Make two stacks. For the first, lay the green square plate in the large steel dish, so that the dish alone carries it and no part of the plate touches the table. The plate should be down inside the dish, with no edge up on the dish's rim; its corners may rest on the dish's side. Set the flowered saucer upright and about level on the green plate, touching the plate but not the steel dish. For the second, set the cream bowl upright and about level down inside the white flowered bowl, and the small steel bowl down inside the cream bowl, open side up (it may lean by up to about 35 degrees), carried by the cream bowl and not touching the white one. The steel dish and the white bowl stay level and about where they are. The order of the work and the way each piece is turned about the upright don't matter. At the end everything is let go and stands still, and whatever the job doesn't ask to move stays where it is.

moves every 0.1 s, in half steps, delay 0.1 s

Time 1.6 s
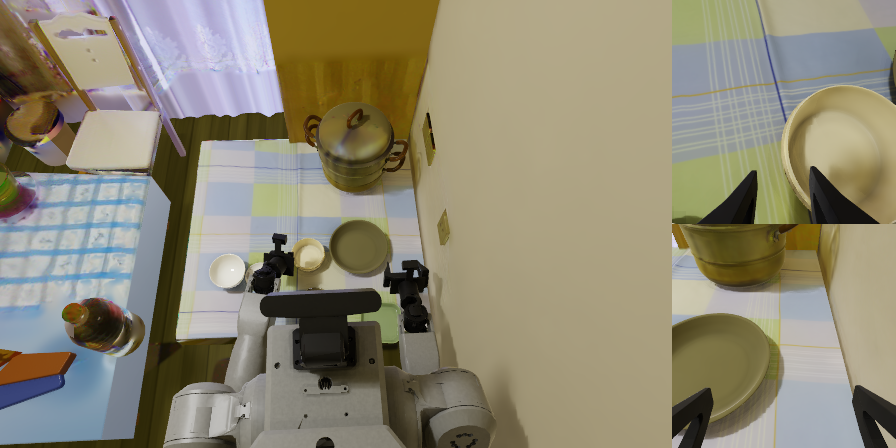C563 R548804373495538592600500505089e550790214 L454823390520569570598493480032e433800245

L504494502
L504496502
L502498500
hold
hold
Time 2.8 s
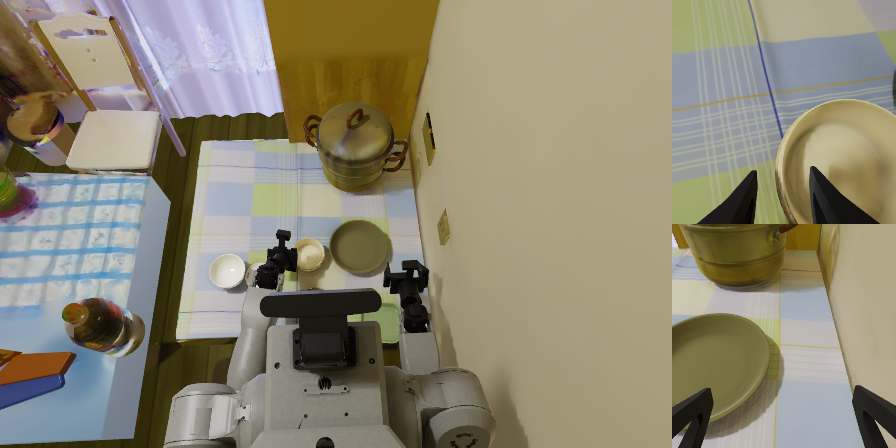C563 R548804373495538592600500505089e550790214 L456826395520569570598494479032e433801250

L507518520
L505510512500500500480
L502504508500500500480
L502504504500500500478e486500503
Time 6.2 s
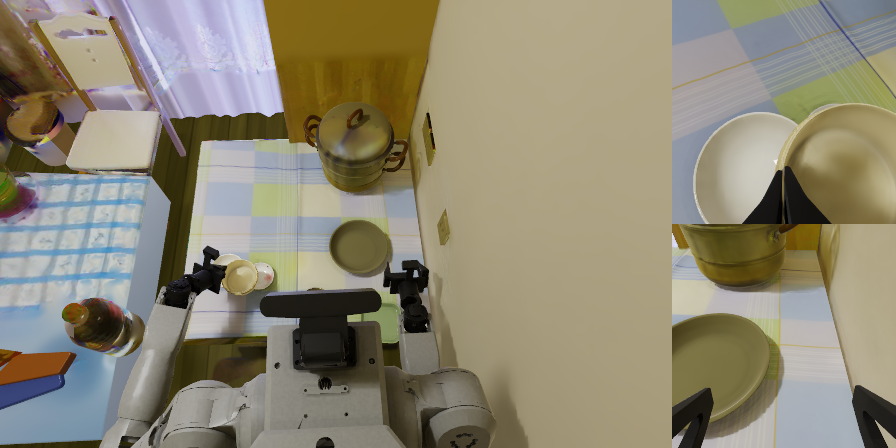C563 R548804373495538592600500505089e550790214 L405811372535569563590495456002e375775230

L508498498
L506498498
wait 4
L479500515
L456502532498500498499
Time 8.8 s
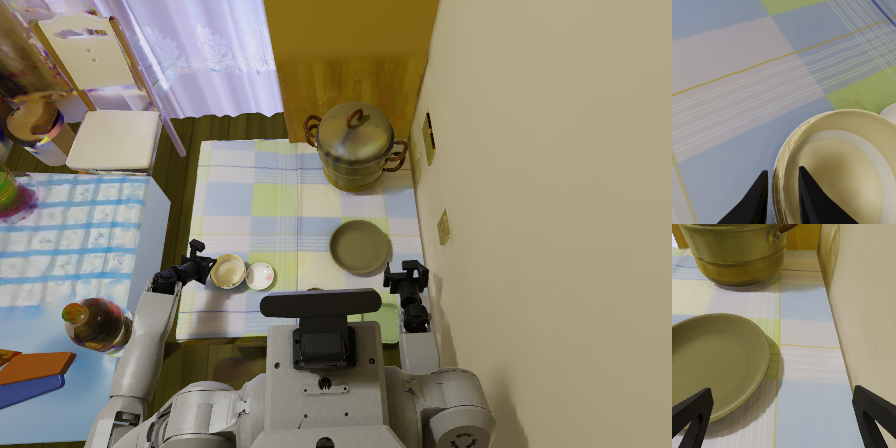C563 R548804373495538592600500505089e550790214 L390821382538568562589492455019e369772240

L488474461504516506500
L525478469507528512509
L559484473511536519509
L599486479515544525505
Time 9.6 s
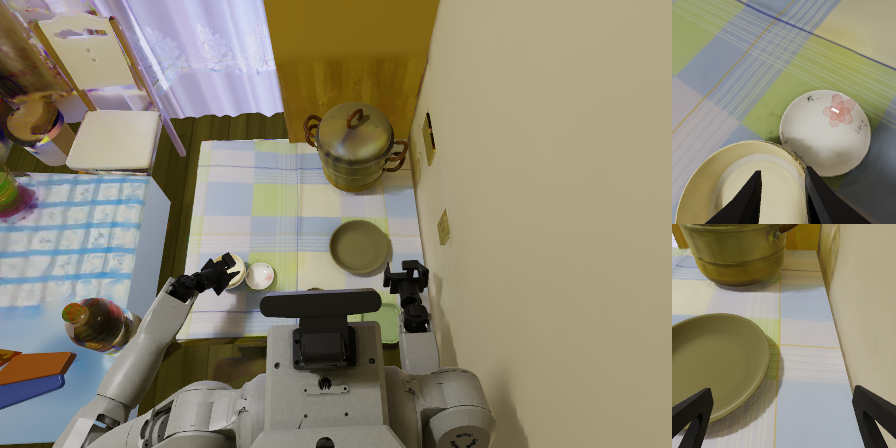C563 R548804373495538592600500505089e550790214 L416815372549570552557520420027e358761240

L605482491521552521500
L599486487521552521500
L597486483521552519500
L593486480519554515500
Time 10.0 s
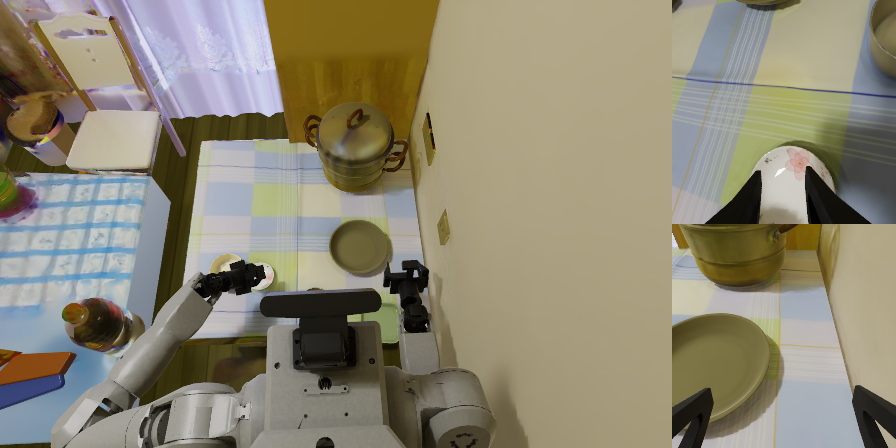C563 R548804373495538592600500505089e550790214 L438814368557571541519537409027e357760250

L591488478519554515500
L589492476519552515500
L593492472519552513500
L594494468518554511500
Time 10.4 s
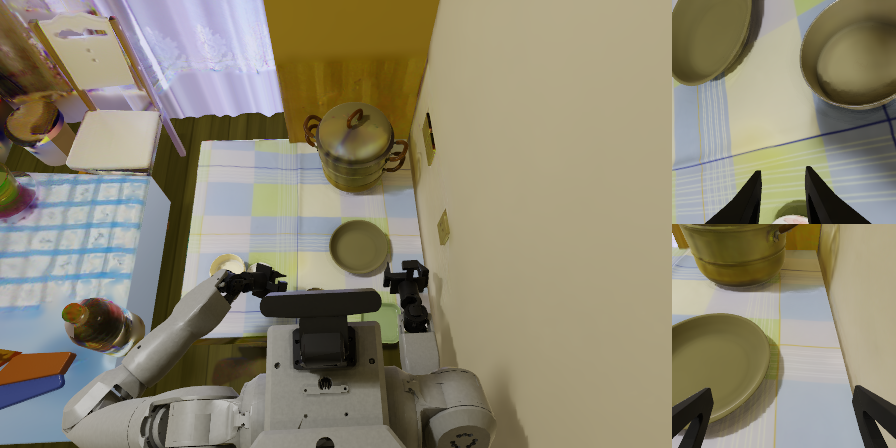C563 R548804373495538592600500505089e550790214 L456814361561574527479548415027e359763259

L590494470518554511500
L588494470518554511500
L588496466518556509500
L588498462516556509500
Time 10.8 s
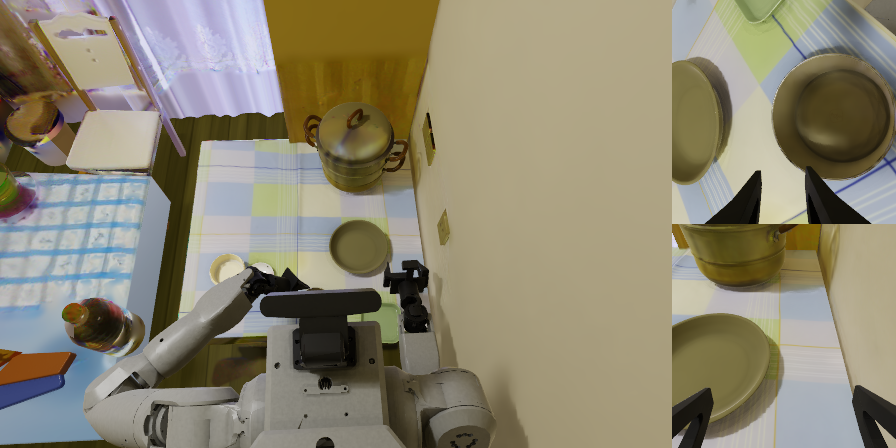C563 R548804373495538592600500505089e550790214 L476816351562578508440553440027e366770270

L586500462516554509500
L586500462518554509500
L586502460516554509500
L588508458516554511500
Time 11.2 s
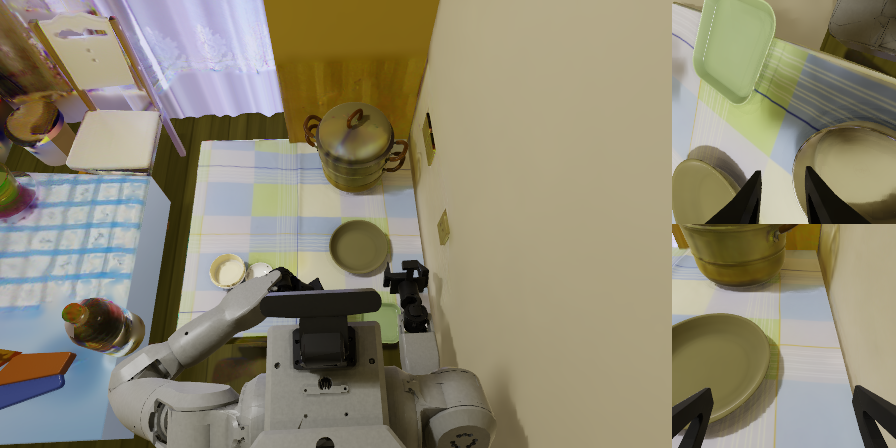C563 R548804373495538592600500505089e550790214 L492817340555583492418552474027e376776279

L590514460516552511500
L578524470512538507500
L563532479508524502500
L541538490504510500500
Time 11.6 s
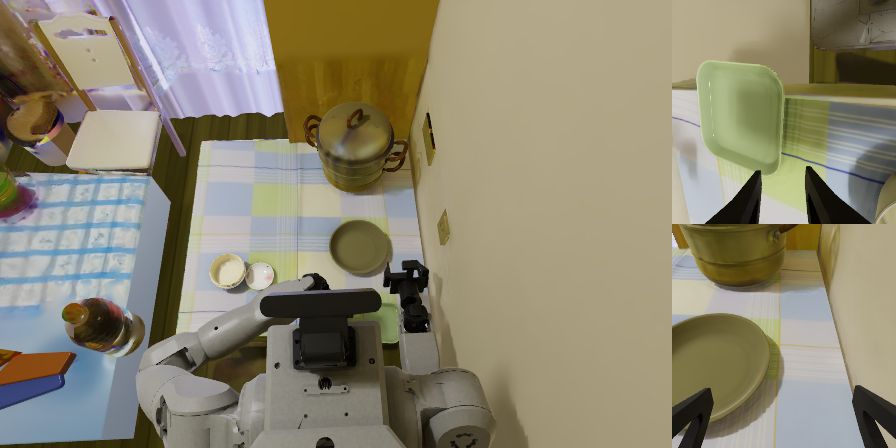C563 R548804373495538592600500505089e550790214 L507821333547587485412548501027e387781287

L526542491
L518532495
L512528493
L510514490
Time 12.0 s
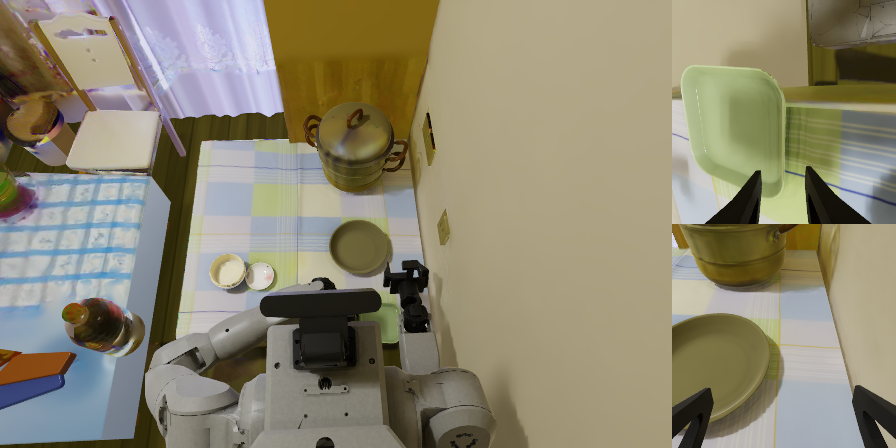C563 R548804373495538592600500505089e550790214 L510829333546588485412547504027e391784287

L506506494
L502502496
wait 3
L506520494
L512538495500502500500
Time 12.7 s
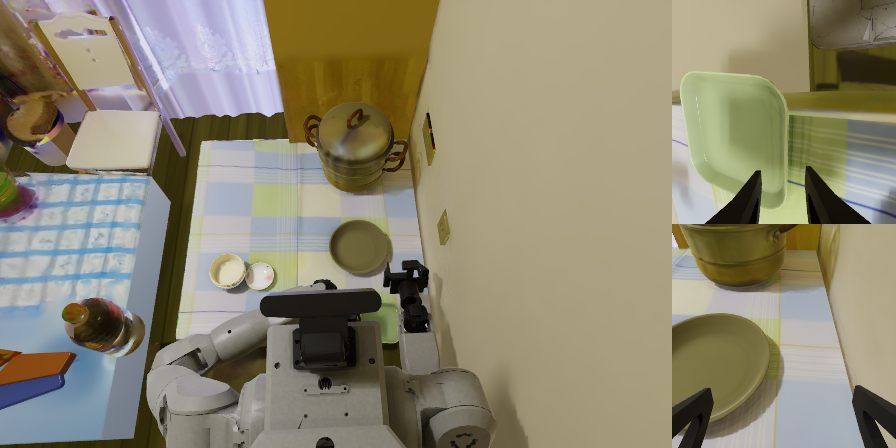C563 R548804373495538592600500505089e550790214 L512830332547587485412548504027e393785286

L516548491
L521544487
L518532491498500500489
L514524493500500500489e508500508
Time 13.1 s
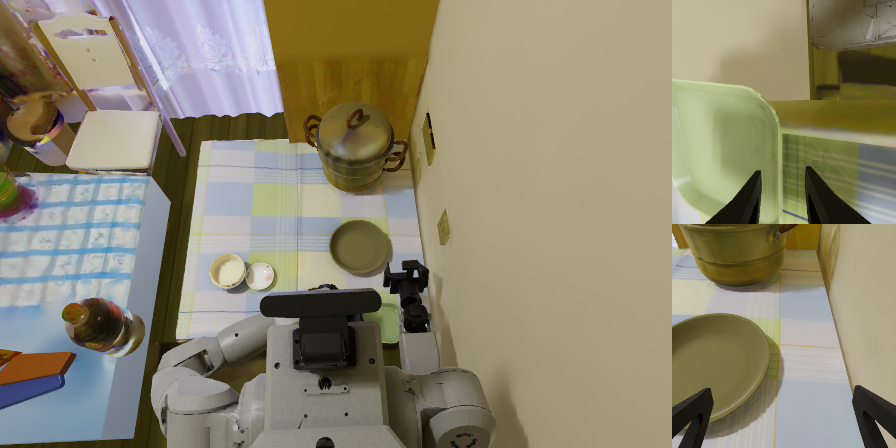C563 R548804373495538592600500505089e550790214 L515838331546587484412547505025e396787285

L508514496500500500487e499496514
L500504502500500500494
L496500510500498500488
L498500506500498500492
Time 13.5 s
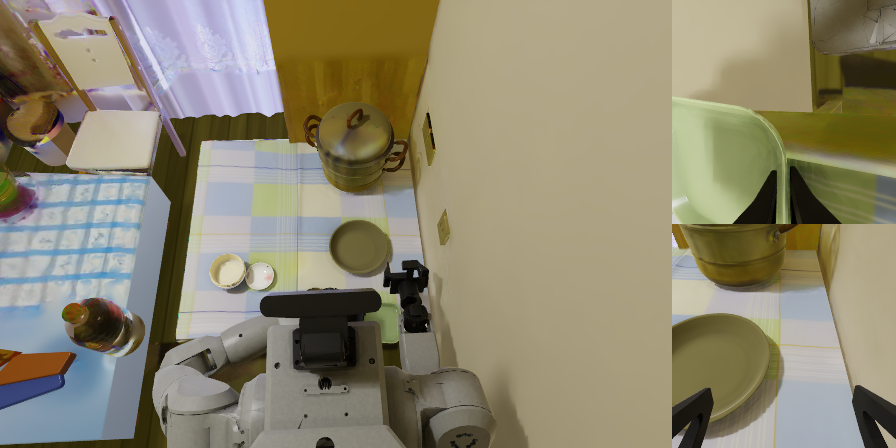C563 R548804373495538592600500505089e550790214 L517841329546587483412548506005e397787286

L498500504
L496502506
L496502504
L498500504
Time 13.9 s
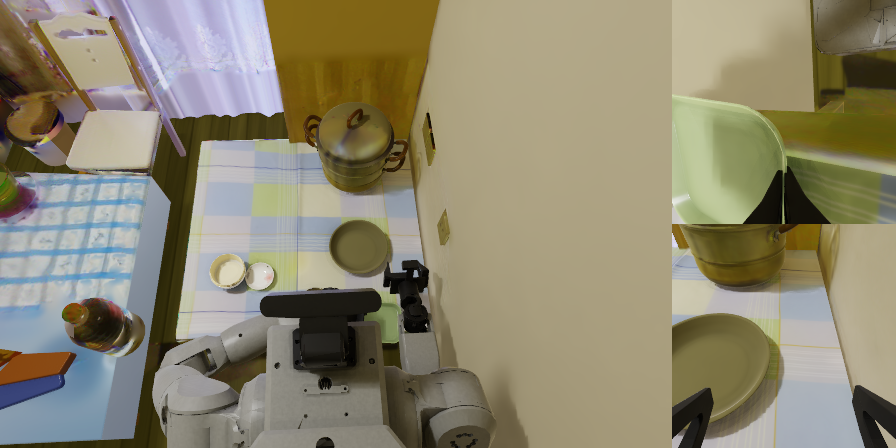C563 R548804373495538592600500505089e550790214 L517840329547587483413548505001e397787286

hold
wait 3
L496480502
L490460502
L490432506
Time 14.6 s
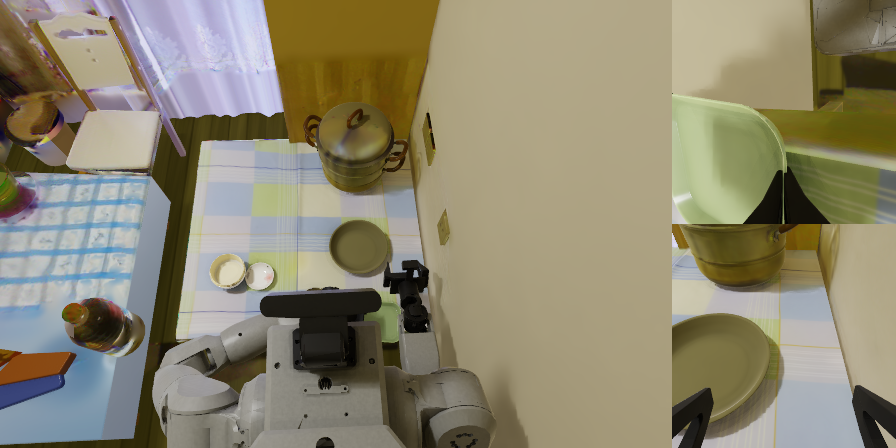C563 R548804373495538592600500505089e550790214 L516838330546587483412547505001e396786287

L494416506500496498500
L500422536500490496500
L501438564496486494500
L495466604494478494500
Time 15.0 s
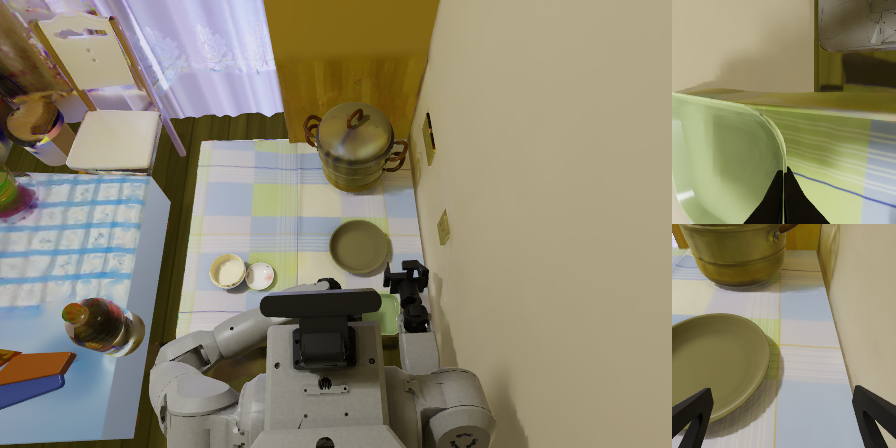C563 R548804373495538592600500505089e550790214 L514824336548587485412548498001e395784291

L494482632492472494500
L495492640494470494500
L493494638494468494500
L486500631500464498500
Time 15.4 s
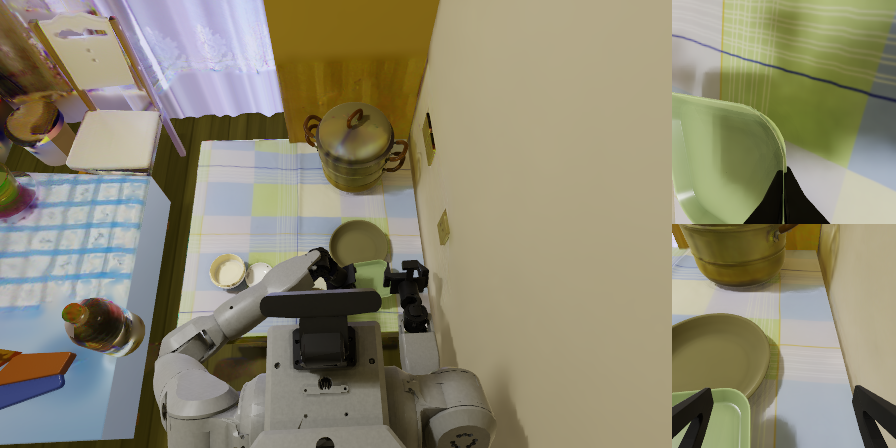C563 R548804373495538592600500505089e550790214 L511823360551585491415549479001e397783298

L480506627504460500500
L477512601506468502500
L478512575506474504500
L486508549506482504500
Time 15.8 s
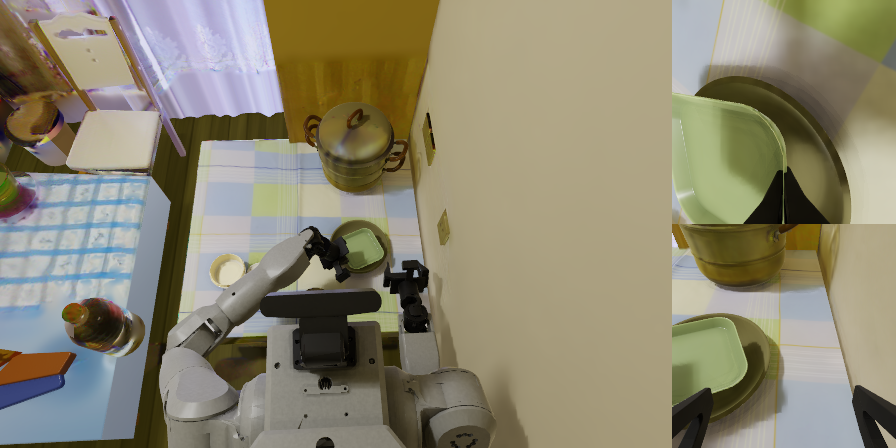C563 R548804373495538592600500505089e550790214 L503825386548587508423547457001e401782303

L496504532506490500500
L503498514
L506496504
L508494500
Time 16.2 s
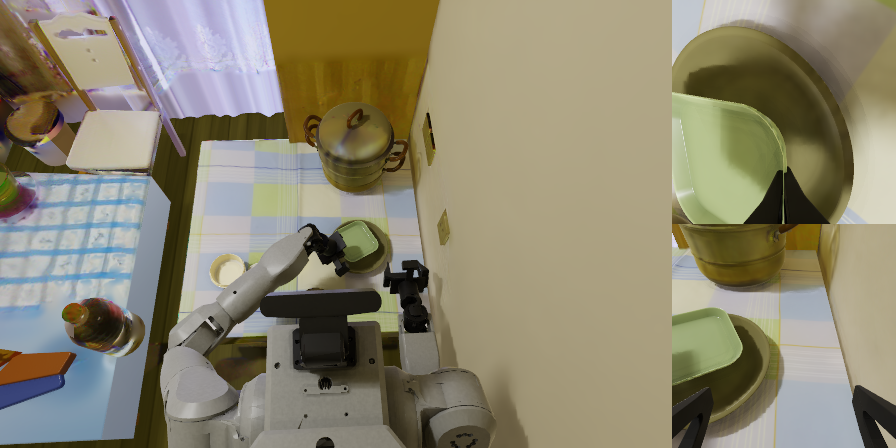C563 R548804373495538592600500505089e550790214 L502826389547587512424547455001e402782304

L510494500
L508494500
L508496500
L504496500
hold
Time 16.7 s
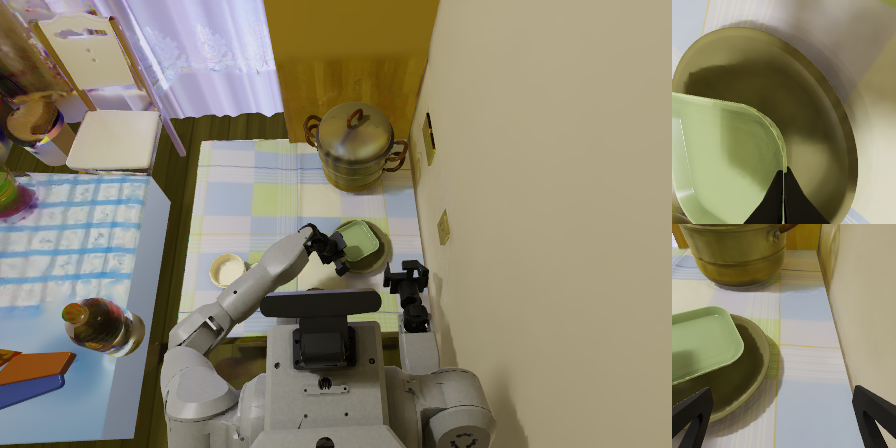C563 R548804373495538592600500505089e550790214 L503826390548587512424548455001e402782304

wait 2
L508512494500498498500
L519524489498498494500
L515544487
L505564486
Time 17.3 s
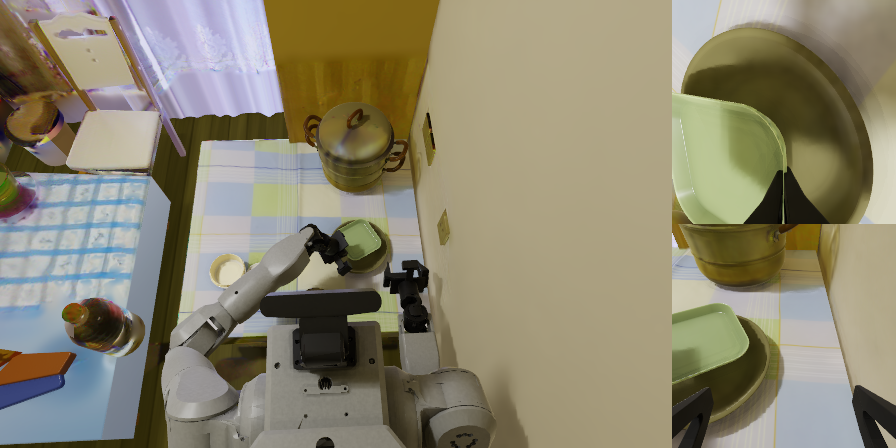C563 R548804373495538592600500505089e550790214 L505827390550585514427551455001e403783303

L499562488
L498548492
L502524494500502500514
L504508496500502500513
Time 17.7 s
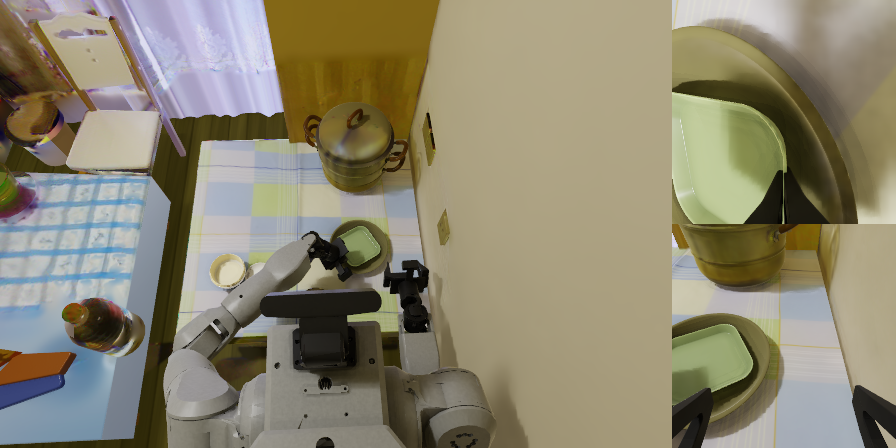C563 R548804373495538592600500505089e550790214 L505837389550586513426550454002e405784301

L504502496500500500510
L502502494
L500504494
L500504496
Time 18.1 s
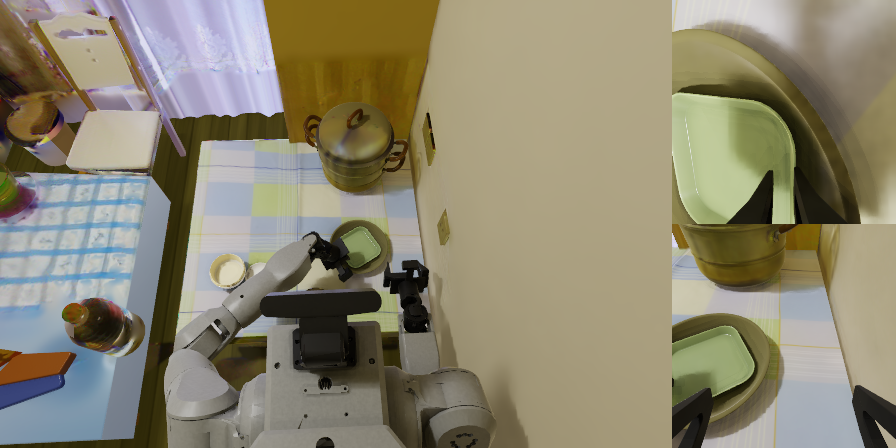C563 R548804373495538592600500505089e550790214 L505837389550586513426550455012e405784301

L498504496
L500504496
L500502498
hold
L488484495
L478466493
L465442486492496502520
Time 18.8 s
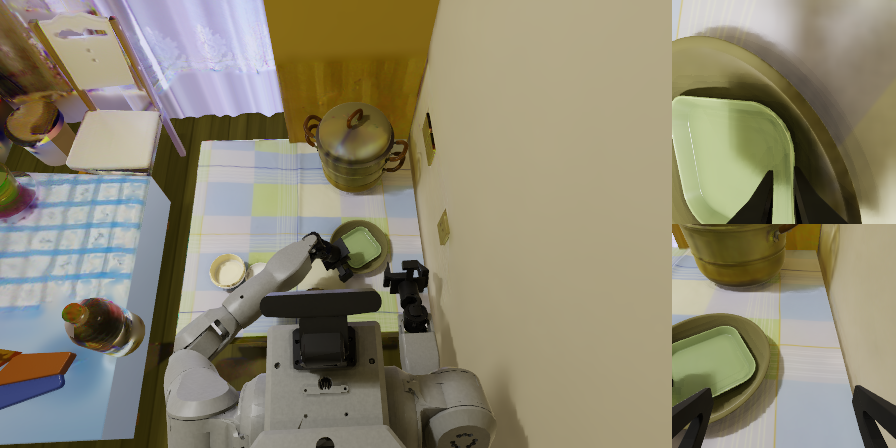C563 R548804373495538592600500505089e550790214 L506835388551585512426550455012e405784301

L447434483486490505520
L446434463474480509511
L449440443461474512500
L451452432455470514500
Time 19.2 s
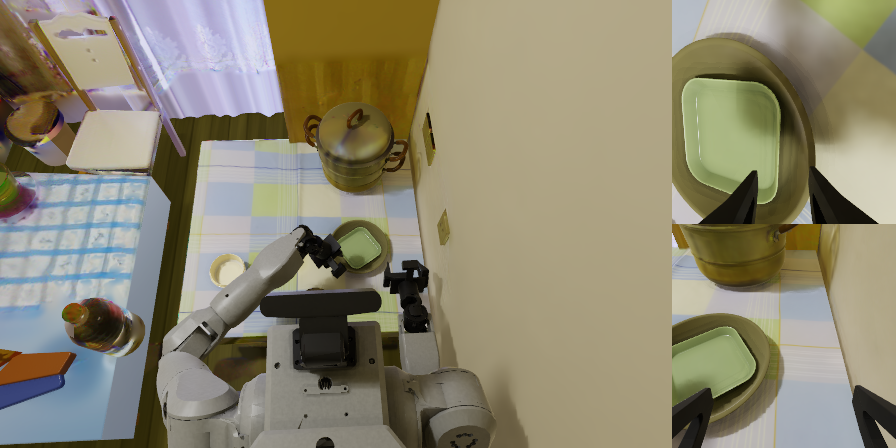C563 R548804373495538592600500505089e550790214 L496822382546589504430539440032e399782300

L449462432455468514500
L443474435459468514500
L439484441461468516500e446472495
L450500452469476515500e444466501
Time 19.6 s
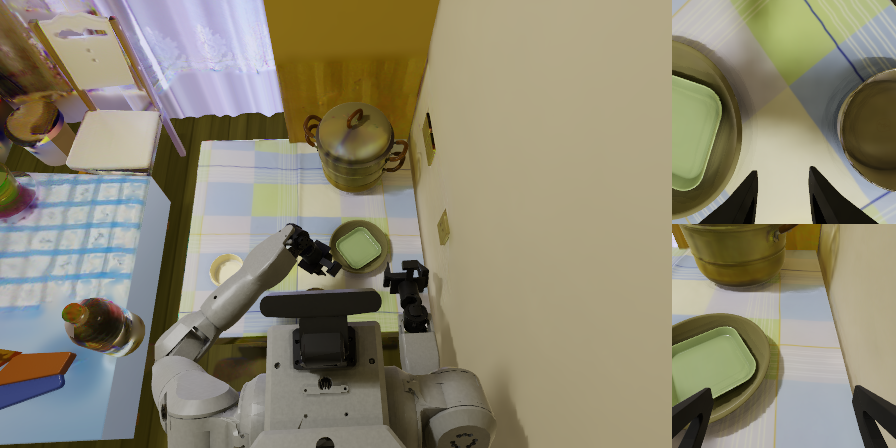C563 R548804373495538592600500505089e550790214 L487815369539591485444510418032e394781298

L454506466479482513500
L474512491492488506500
L498526490e480484507
L509532486e481482513
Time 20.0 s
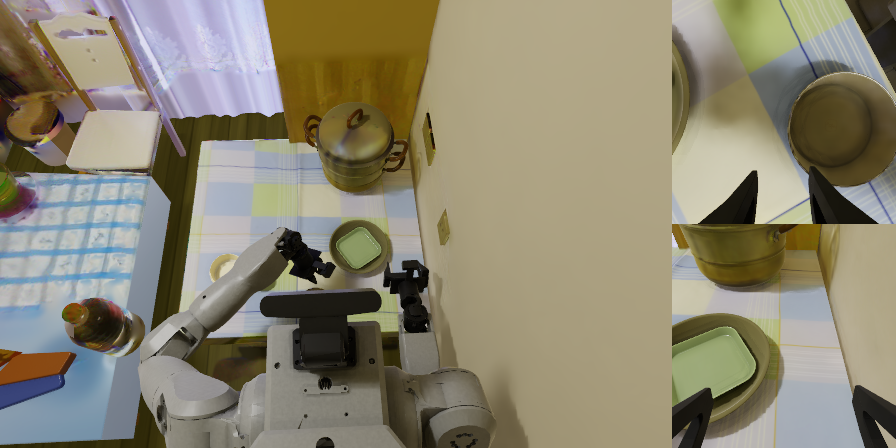C563 R548804373495538592600500505089e550790214 L481816363535591478454497412032e387777297

L502524490
L491502514
L493498512
L496498504
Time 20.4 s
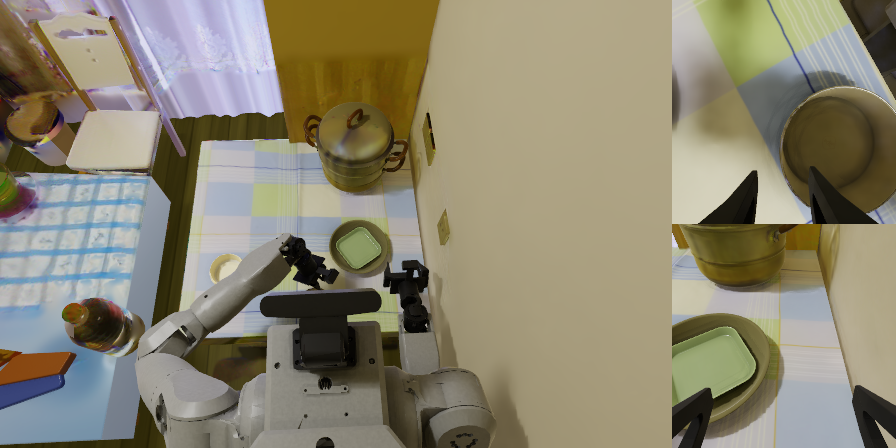C563 R548804373495538592600500505089e550790214 L483821360535590476453495412032e386776298

L496500504
L496500504
L496500504
L496500504
L496500504
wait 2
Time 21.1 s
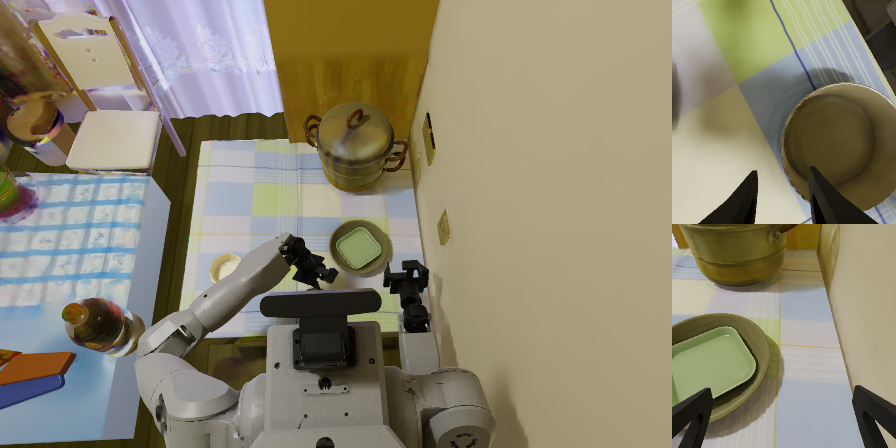C563 R548804373495538592600500505089e550790214 L482821360535591476453495412032e385776298

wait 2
L504518498
L506536494
L511544488
L517546481e506502502
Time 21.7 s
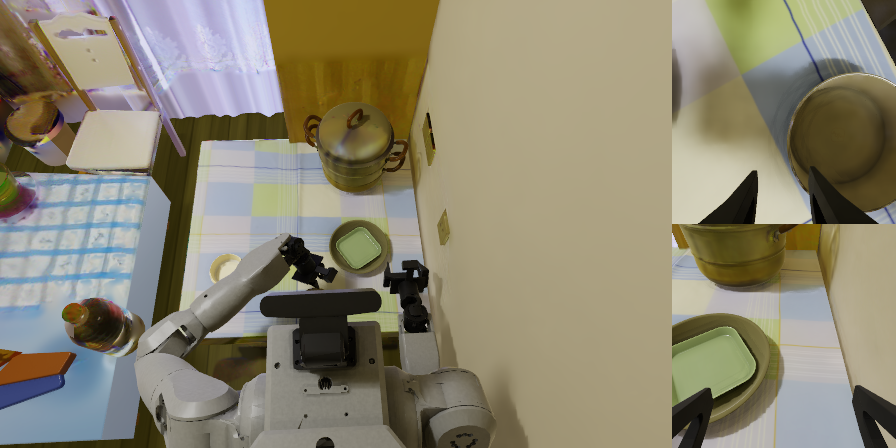C563 R548804373495538592600500505089e550790214 L481824362535591478454496411032e385776298

L521536481e504500506
L513524489
L506506504500500500480
L506502502500500500480
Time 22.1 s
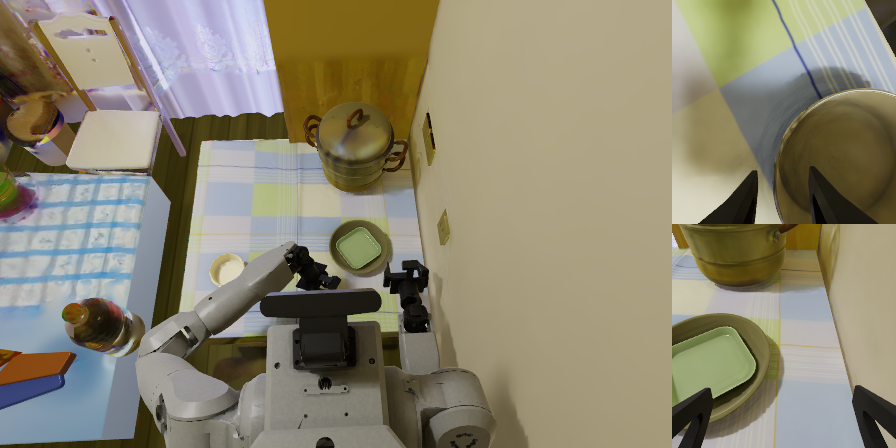C563 R548804373495538592600500505089e550790214 L484832358534591476454494412027e386777297

L508500498500500500478
L508500498500502500490
L506500498e498494508
L506500498e498494508
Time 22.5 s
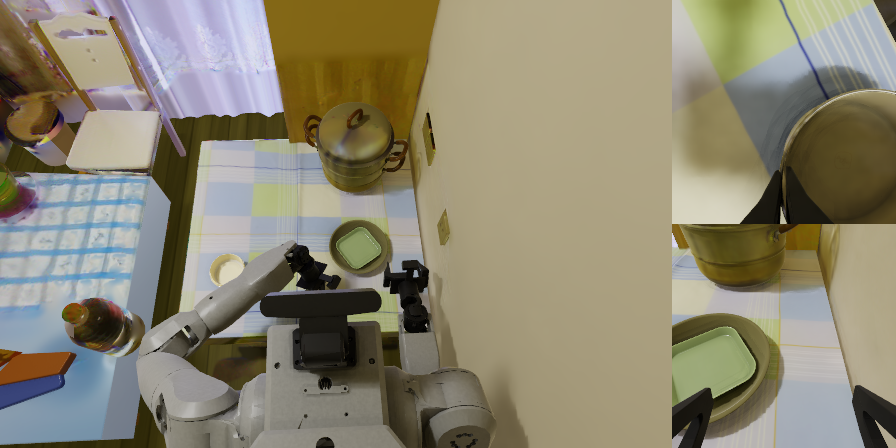C563 R548804373495538592600500505089e550790214 L484832359534591477454495412003e386777298

L504498498
hold
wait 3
L502480498
L502460500
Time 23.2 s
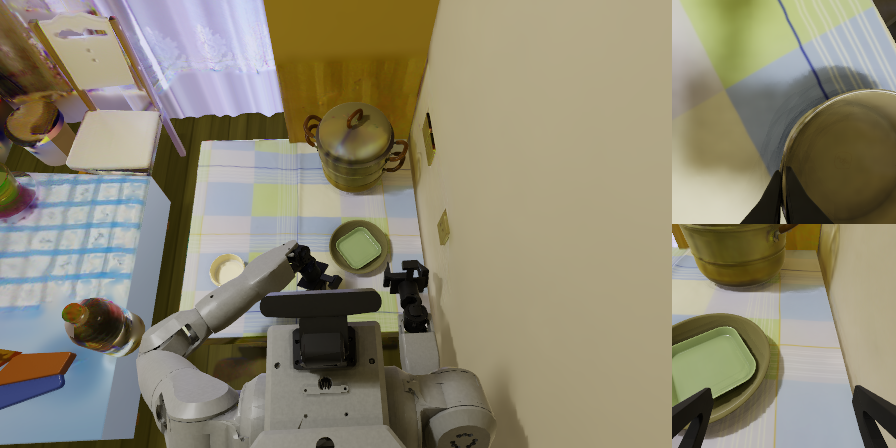C563 R548804373495538592600500505089e550790214 L485832359534591477453495412003e386776299

L496448504500498498497
L485444511
L443444515504492502497e446460501
L411442518504490502498e424446488
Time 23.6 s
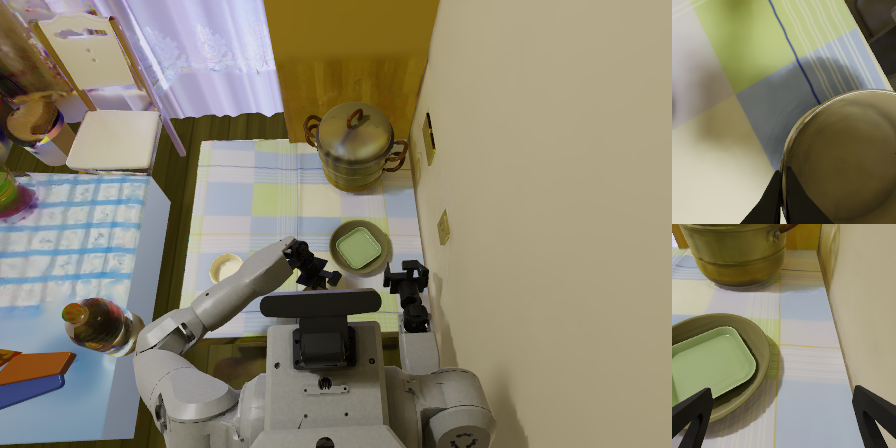C563 R548804373495538592600500505089e550790214 L484822359536590477454495411003e383773299

L379442526506488502498
L366448532508486502498
L365460526506488502497
L369466518502488502497
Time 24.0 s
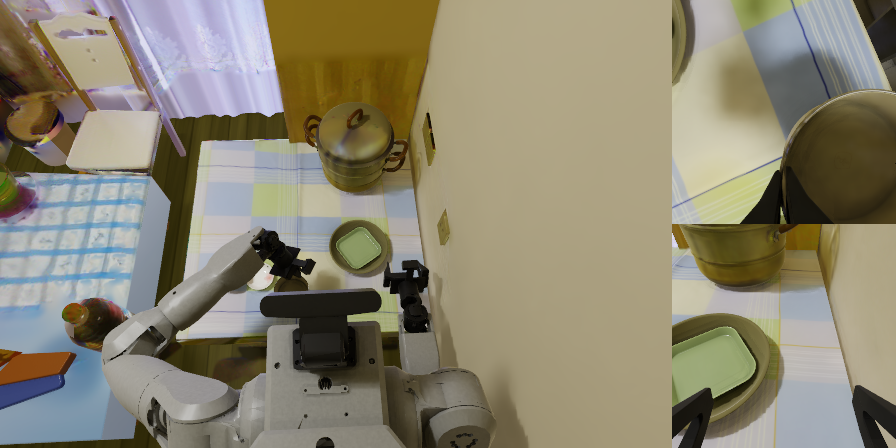C563 R548804373495538592600500505089e550790214 L462810365537591484462499407003e368762295

L367476520500488502497
L365482524500488502497
L362494530500486502498
L362504530496486502497
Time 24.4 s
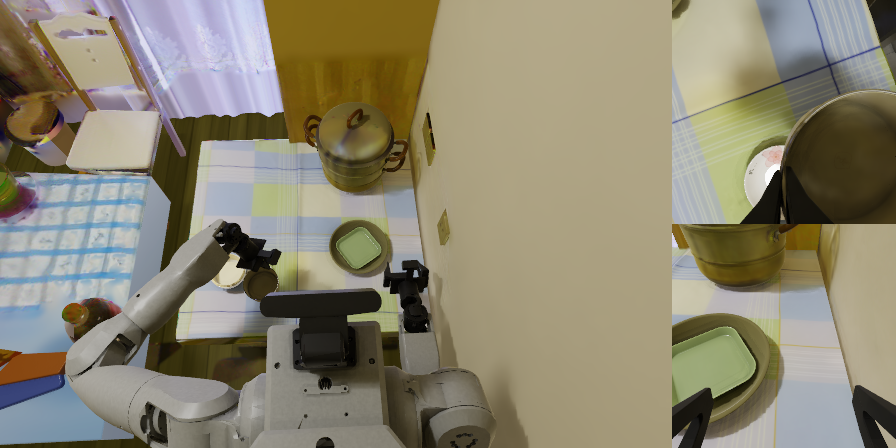C563 R548804373495538592600500505089e550790214 L438804370539591488469500405003e356752287

L371512528494488502498
L376516530494490502498
L401514523494492502498
L423512520496492502498
